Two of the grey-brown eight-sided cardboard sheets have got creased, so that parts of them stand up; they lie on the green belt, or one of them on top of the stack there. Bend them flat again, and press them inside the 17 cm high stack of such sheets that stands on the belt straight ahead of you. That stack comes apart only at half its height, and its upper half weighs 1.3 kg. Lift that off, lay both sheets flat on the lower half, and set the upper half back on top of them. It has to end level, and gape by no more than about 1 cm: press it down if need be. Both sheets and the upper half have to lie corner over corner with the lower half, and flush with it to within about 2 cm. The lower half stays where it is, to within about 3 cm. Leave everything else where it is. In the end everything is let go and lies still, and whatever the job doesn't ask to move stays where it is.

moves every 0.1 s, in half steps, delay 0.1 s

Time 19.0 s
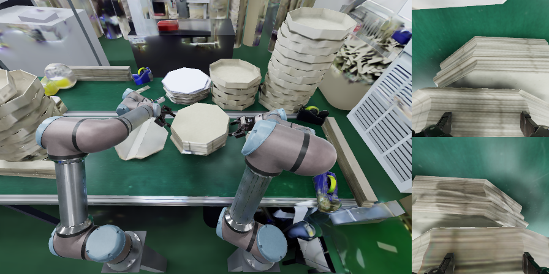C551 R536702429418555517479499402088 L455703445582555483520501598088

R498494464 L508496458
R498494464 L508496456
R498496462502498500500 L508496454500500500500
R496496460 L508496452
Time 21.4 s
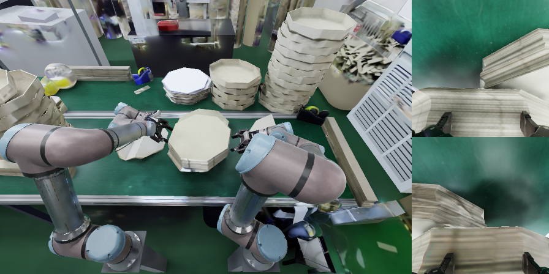C551 R536702402418555514482500402088 L454703415582555485517501599088

R498498464 L506496458
R498498464 L506496456
R498498462 L506498456
R498496460 L506498452500500498500
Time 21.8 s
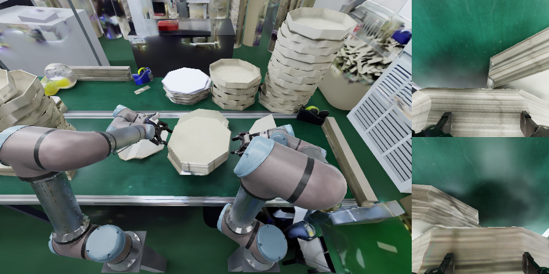C551 R536702397418555514483499401088 L454702410582555486517501599088

R498496464 L506498458
R498496464 L506498456
R496498462502498502500 L506496456500498498500
R496498460 L506496452
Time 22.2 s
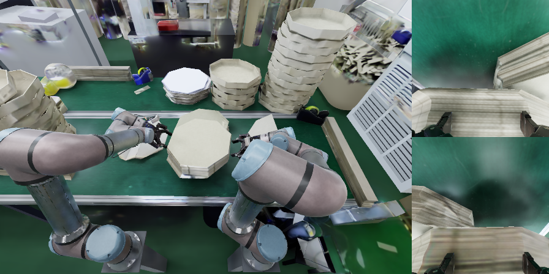C551 R536702393418555514484500401088 L454702405582555486516501599088

R498498464 L506496458
R498498462 L506496456
R498498462 L506496456
R498498460 L504496452
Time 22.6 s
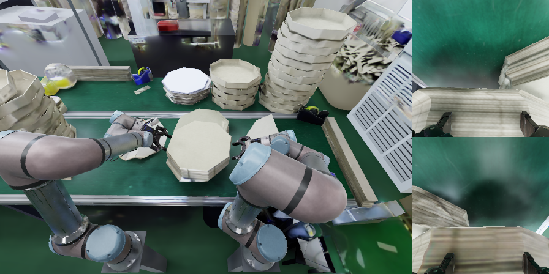C551 R536702389417555513484500401088 L454702401583555487515501599088

R498498464 L506496458
R498498462 L504498456
R498498462500498500500 L506498456
R496498460 L504498452500500498500
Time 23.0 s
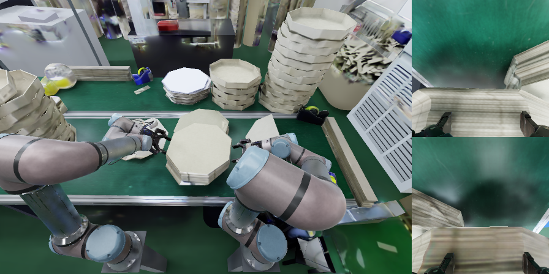C551 R536702383417554513485500401088 L454702395583555487515501599088

R498498464 L506498458
R498498464 L504496458
R498498462 L506496456
R498498460 L504496454500500500500
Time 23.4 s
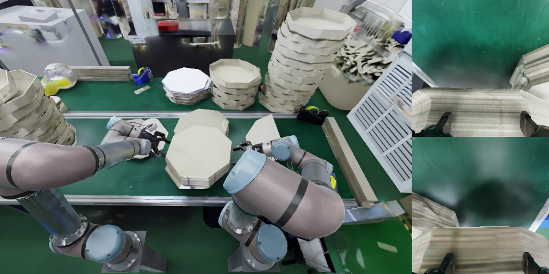C551 R536702379417555512486500401088 L454702390583555487515501599088

R498498464 L504496458
R496498462 L504496456
R496498462 L504498456500498500500
R496498458500498502500 L504498452
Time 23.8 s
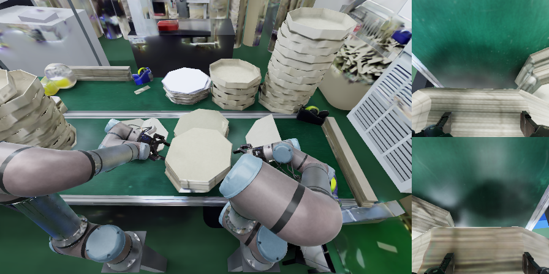C551 R536702374417555512486500401088 L454702385583555488514501599088

R498498464 L504498458
R498498462 L504498456
R498498462 L504498456
R498498460 L504498454
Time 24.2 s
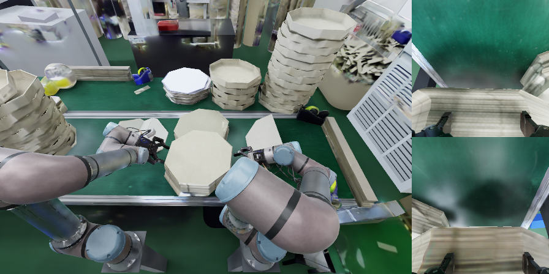C551 R536702370417555511487500401088 L453702380583555489513501599088

R498498464 L504498458
R496498462 L504498458
R496498462 L504498456
R496498460500498500500 L502498452500500498500
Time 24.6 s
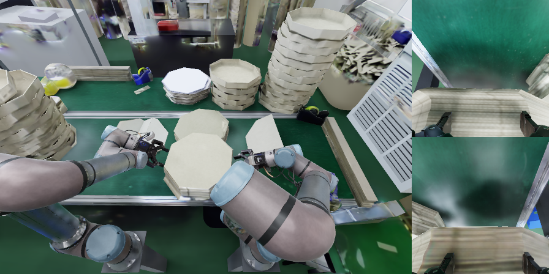C551 R536702365417555511487500401088 L453702375583555489513501599088

R496498464 L504498458
R496500462 L504498456
R498500462 L504498456
R498500458 L504498452500498498500
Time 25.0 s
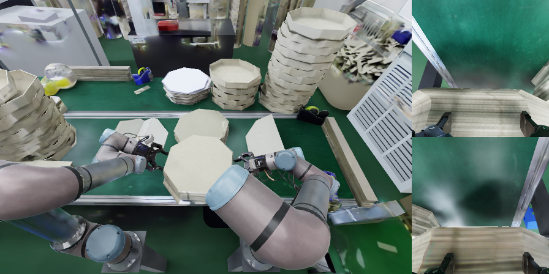C551 R536702361417555510488500401088 L453702370583555489512501599088

R498500466 L504498460
R498506466 L504504460
R498512466 L502510460
R497514470 L502512466
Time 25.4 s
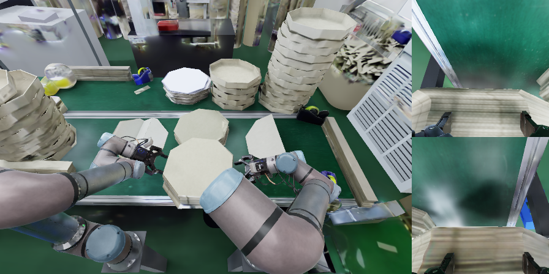C551 R536702356417555510488500401088 L453702366583555490511500599088

R497524476 L503522472
R497532480 L503530478
R497538486 L503536482
R496542490 L505542488
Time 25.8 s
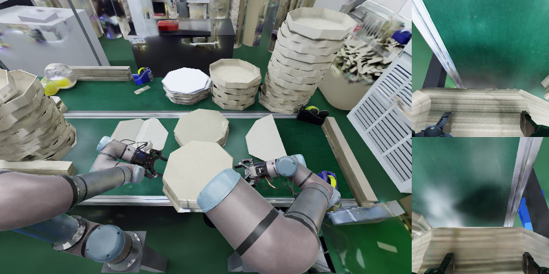C551 R536705353417555510488500401088 L453705362583555491511500599088

R496546494 L504544492
R496546496 L504546494
R496540498 L504540496
R496540500 L504540496
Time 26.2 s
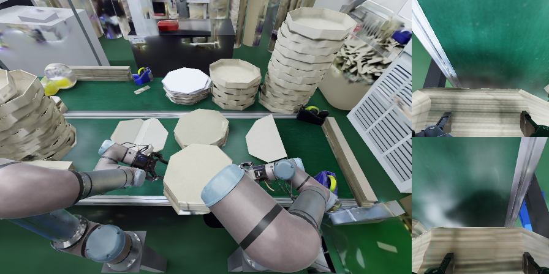C551 R536710352417555510488501401088 L453710361583555491511500599088

R496540500 L504542496
R496542500 L502542496
R496538500 L502538496
R496536500 L502536496
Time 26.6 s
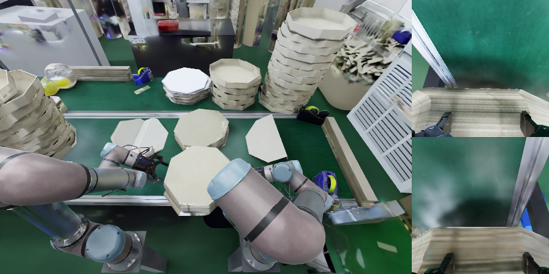C551 R536715352417555510488501401088 L453715361583555491511500599088

R496534500 L502534496
R496532500 L502532498
R496530500 L502530498
R496528500 L502528498
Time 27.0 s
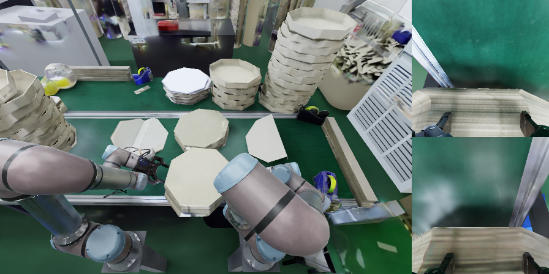C551 R536719352417555510488501401088 L453719361583555490511500599088

R496524500 L502524498
R496522500 L502520498
R496520500 L502518498
R496518500 L502518498
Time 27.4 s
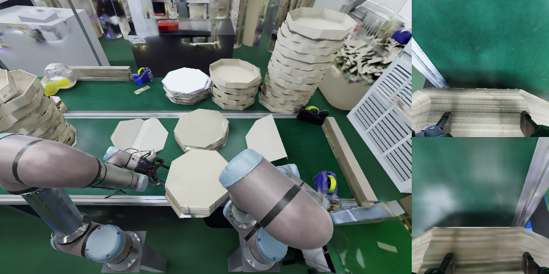C551 R536722352417555510488501401088 L453722361583555490511500599088

R496516500 L504516498
R496514500 L504516496
R496514500 L504514496
R496512500 L504512496
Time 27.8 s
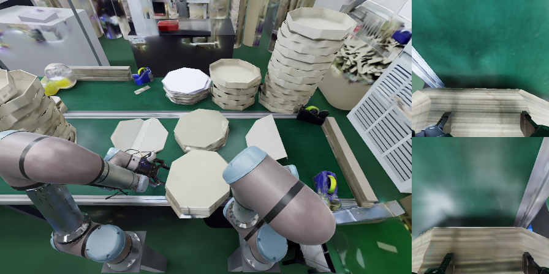C551 R536725352417555510488501401088 L453724361583555490511500599088

R496512500 L504510496
R496510500 L504510498
R496506500 L504508498
R496506500 L504506498
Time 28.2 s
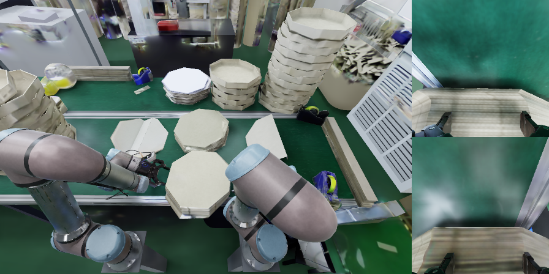C551 R536726352417555510488501401088 L453726361583555491511500599088

R496506500 L504506496
R494506500 L504506496
R494508500 L504506496
R494508500 L502508496
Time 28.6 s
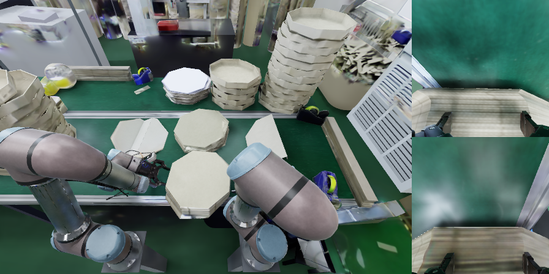C551 R536727352417555510488501401088 L453727361583555491511500599088

R494508500 L502508496
R494506500 L502508496
R494504500 L502506498
R496504500 L502506498
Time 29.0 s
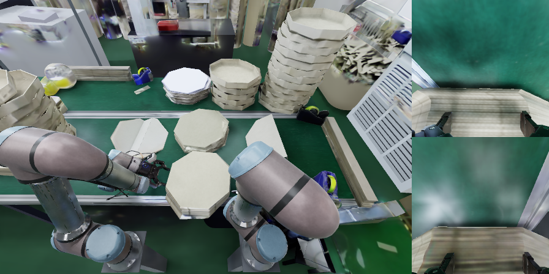C551 R536728352417555510488501401088 L453728361583555491511500599088

R496504500 L502506498
R496504500 L502504498
R496502500
R496502500
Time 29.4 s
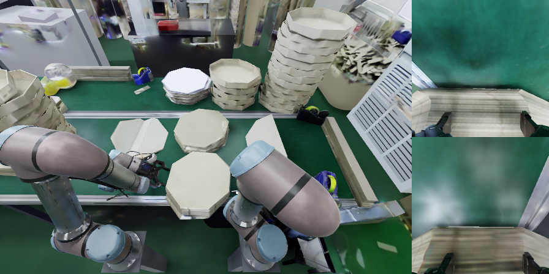C551 R536729352417555510488501401088 L453729361583555490511500599088

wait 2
R496500500
R496498500 L502498498
R500500500 L500500500
hold
R502500500 L498500500
R504500498 L498502502
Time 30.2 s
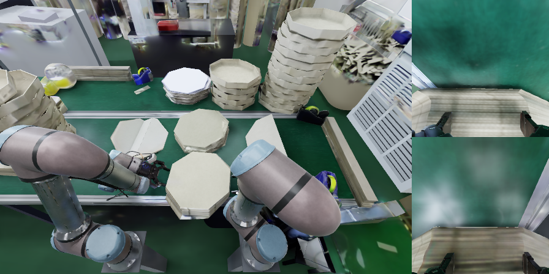C551 R536729352417555510488500401088 L453729361583555490511500599088

R504502498 L496502502
R506502496 L494504504
R506504496 L496504502
R504502498 L496504502
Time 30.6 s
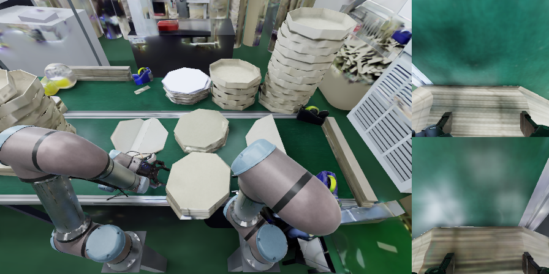C551 R536729352417554510488500401087 L452729361583554490512500599087

L498504500
hold
hold
hold
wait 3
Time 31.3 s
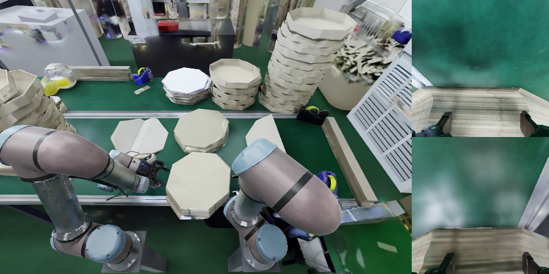C551 R536729352417554510488500401087 L452729361583554490512500599087

hold
R508492498 L492490504500498502500
R518482499 L482480505
R524476499 L474474509498496502500
R530474501498504502500 L467470512
R530474501496506502500 L465470514496494502500
R532476504496508504500 L463472518494494504500
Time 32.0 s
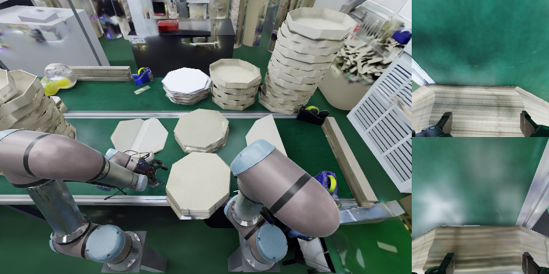C551 R539727352417554511487500401087 L449727362583555491510501599087

R532476504496508504500 L463472518494494504500
R526482503496506504500 L469478517494494504500
R524484505496506504500 L469480519494494504500
R524486505496508504500 L469482521494492504500
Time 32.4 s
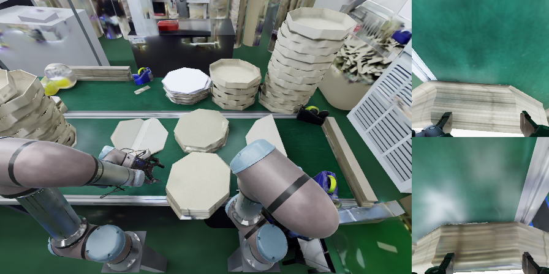C551 R542724352416553512484498401087 L445724364583556491508504600087

R526488507496510506500 L467482522492492504500
R526488507494512506500 L465482526492490504500
R528490507494512508500 L463482526492490504500
R528490507494512508500 L463482528490490504500
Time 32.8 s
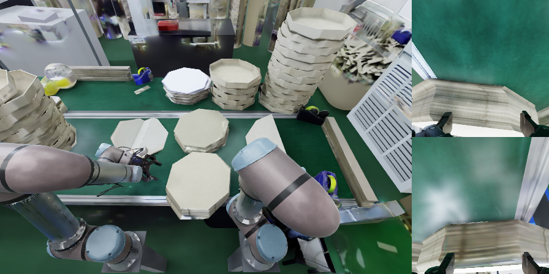C551 R545723353416552514481496402087 L441722367582557492504507600087

R528490509494512508500 L461482528490490506500
R524490507494510506500 L469484522492490504500
R522492509494512506492 L469486524492490506493
R522494509494512508492 L469488524492490506493
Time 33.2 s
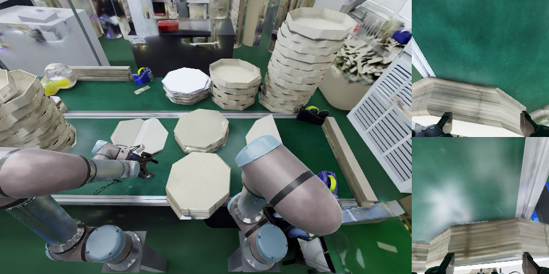C551 R549722354415550517476493403087 L437720370581558493500511599087

R524494509492514508492 L467488528490488506493
R523496511492514508490 L464488530490488506490
R525496511492514510500 L462488532488488505500
R525496511492514510500 L462488532488488505500
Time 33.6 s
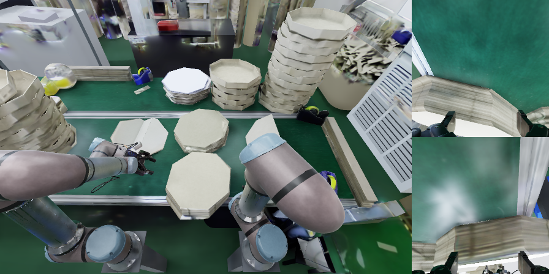C551 R551721355415548520472489405079 L433719373580559495495515599080

R525496511492514510500 L462488532488488505500
R524496509494514508500 L467490528490488506500
R524496509494514508500 L467490528490488506500
R524496509494514508500 L467490528490488506500
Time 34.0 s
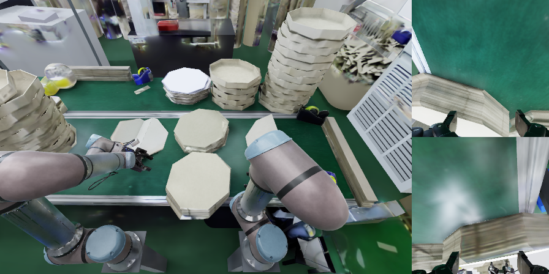C551 R554721356414546523467485407077 L429717377579561496490520598077

R523496511492514508500 L466490530488488505500
R523496511492514508500 L464490530488488505500
R525496511492514508500 L464490530488488505500
R525496511492514510500 L464490530488486505500
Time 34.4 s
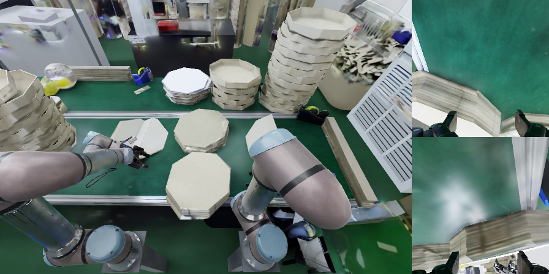C551 R557720357414544527462481409077 L425716381578562497485524596077

R525496511492514510500 L462490532488486505500
R522496509492514508500 L467490528490488504500
R522496509492514508495 L467490528490488504500
R523496511492514508495 L467490528490488506500
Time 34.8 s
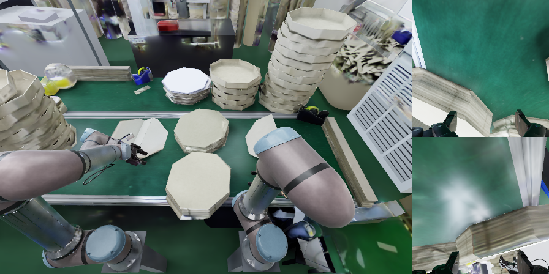C551 R560720358414542530458477412077 L420715385577564498479528594077

R523496511494514508495 L466490530488488505500
R525496511494514508490 L464490530488488505500
R525496511494514510500 L464490532488488505500
R525496511492514510500 L462490532488488505500
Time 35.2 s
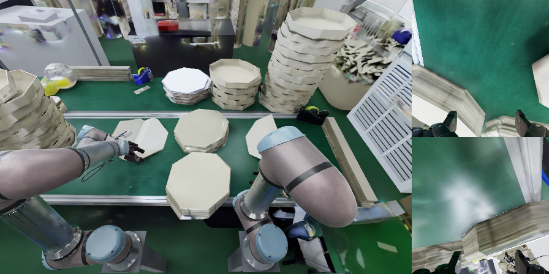C551 R563720359415540534454473416072 L416713388576565499474532591077

R525496511492514510500 L462490532488488505500
R524496509492514508505 L467490528490488506500
R524496509492514508500 L467490528490488506494
R524496509492514508500 L467490528490488506494
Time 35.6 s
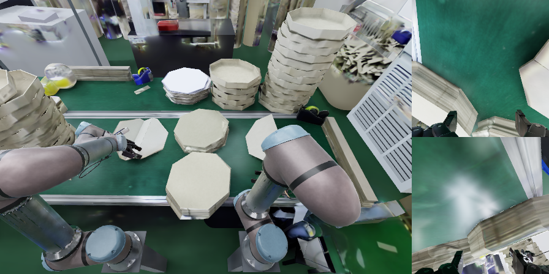C551 R566719361416538537450468419067 L412712392574567500469535588077

R523496511492514508500 L465490528488488505494
R525496511492514508500 L464490530488488505490
R525496511492514510500 L464490530488488505500
R525496511492514510500 L464490532488488505500
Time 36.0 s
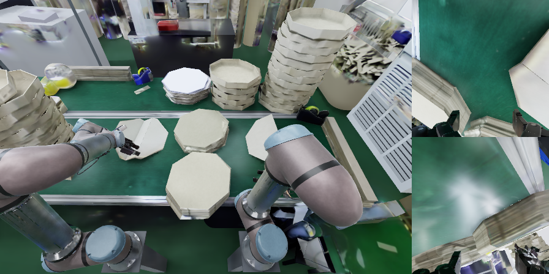C551 R569719362417537541447464423072 L408711396573568500464539585071

R525496511494516510500 L462490532488486505500
R524496509494514508500 L467490528488488505500
R524496509494514508493 L467490528488488505500
R524496509494514508493 L467490528488488505500
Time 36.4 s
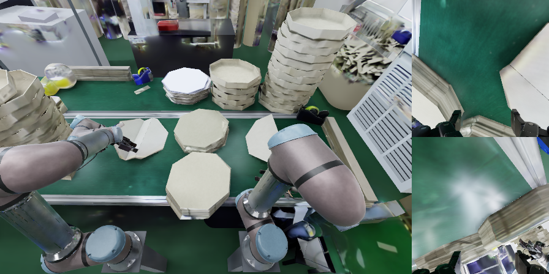C551 R571718363418535545443460428072 L404710399572570501458542581067

R523496511492514508493 L465490528488488505500
R525496511492514508490 L464490530488488505500
R525496511492514510500 L464490530488488505500
R525496511492514510500 L464490530488488505500
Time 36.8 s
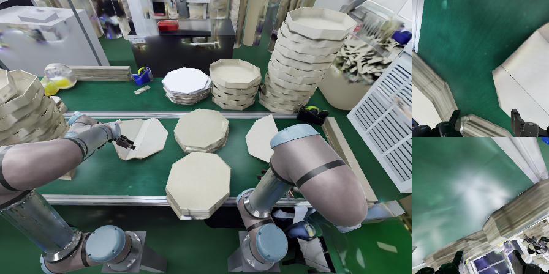C551 R574718364419534548441456432065 L400709403570571500454545576067

R525496511492514510500 L462490532488486505500
R524496509494514508500 L467490528490488504500
R524496509494514508500 L467490528490488504500
R524496509494514508500 L467490528490488506500
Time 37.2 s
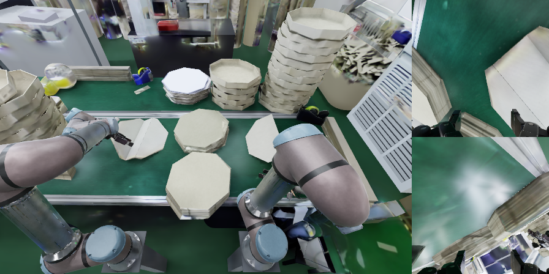C551 R577718365421533552439452437062 L396707407568573501449547572067

R525496511492514508500 L465490528490488506500
R525496511492514508500 L464490530488488505500
R525496511492514510500 L464490530488488505500
R527496511492514510500 L464490532488488505500
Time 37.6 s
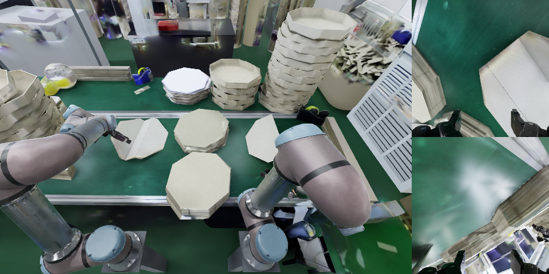C551 R580717366423532555437448442062 L391706410567574501444549567067

R527496511492514510500 L462490532488486505500
R524496509494514508500 L467490528490488506500
R524498509494514508500 L467490528490488506494
R524498509494514508500 L467490528490488506494
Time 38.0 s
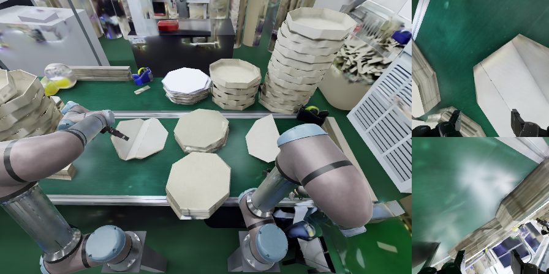C551 R583717367425532558436444448062 L387705414565576501440551562067

R523498511492514508500 L465490528488488505494
R525498511492514510500 L464490530488488505490
R525496511492514510500 L464490530488488505500
R527496511492514510500 L462490530488488505500
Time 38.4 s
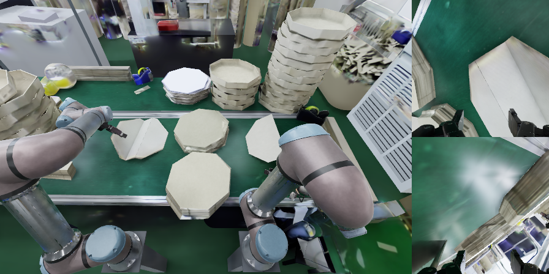C551 R586716369428531562435440453062 L383704418564577500436553556061

R527496511492514508500 L462490530488486505500
R524496509494514508500 L467490528490488506500
R524496509494514508493 L467492528488488505500
R526496509494514508493 L467494528488488505500
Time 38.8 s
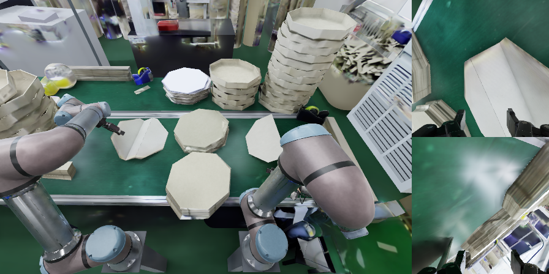C551 R589716370430531565434437459062 L379702421562579500432554550057

R526496509492514508493 L464494530488488505500
R525496511492514508490 L464496530488488505500
R527496511492514508500 L462496532488486505500
R527496511492516508500 L462496532488486505500
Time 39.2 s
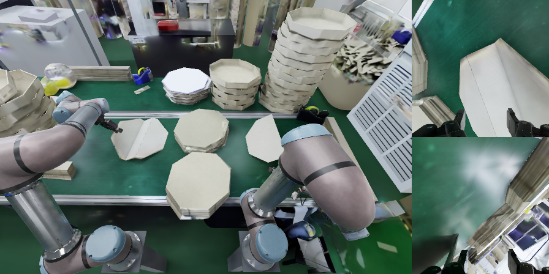C551 R592716371433531568434433465055 L375702425560580499429554544057

R527496511492516510500 L462496532488486505500
R524496509494514508500 L469496526490490504500
R522498509494512508500 L469502524490490504500
R524498509494512508500 L469506524490490504500
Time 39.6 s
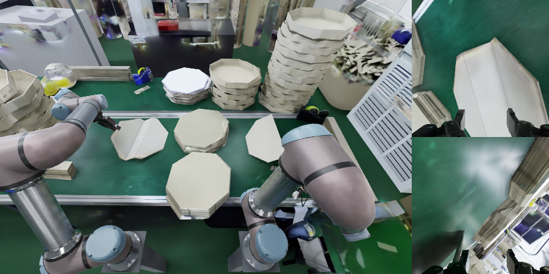C551 R595715372436531571435430471052 L370701429559581498425555537057

R524496509492514508500 L467510526490488506500
R525496511492514508500 L467514528488488505500
R527496511492516510500 L464516530488488505500
R527496511492516510500 L464516530488488505500
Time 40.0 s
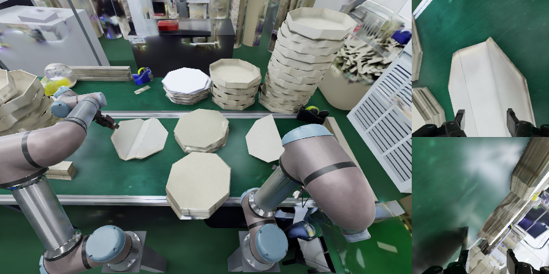C551 R598715373439531573435427477052 L367702432557582497423555532057

R527496511492516510500 L464516530488488505500
R522496509494512508500 L471512525490490504500
R522496509494512508500 L473516523492490504500
R520498507494512506500 L473518521492490504500
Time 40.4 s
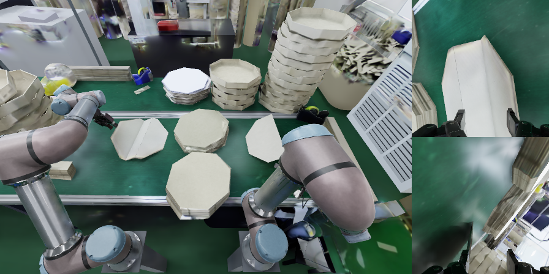C551 R601715374442531575437424483052 L363704435556583496420555525057

R520498507494510506500 L475520521492490504500
R518498507494510506500 L475520521492492504500
R518498507496510506500 L477520519492492504500
R516498507496510506500 L479518517494492504500
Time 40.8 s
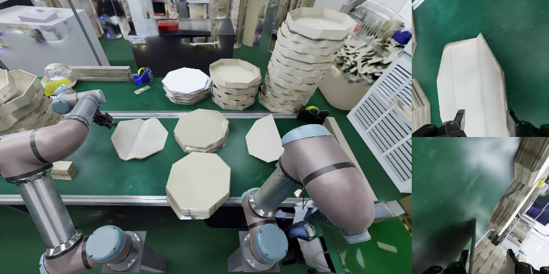C551 R603714375445532577438422488052 L359706438555584496419554521057

R514498507496508506500 L481518515494494504500
R514498507496508504500 L483516513494494504500
R512498505496506504500 L485514513494494502500
R510498504496506504500 L485512511494496502500
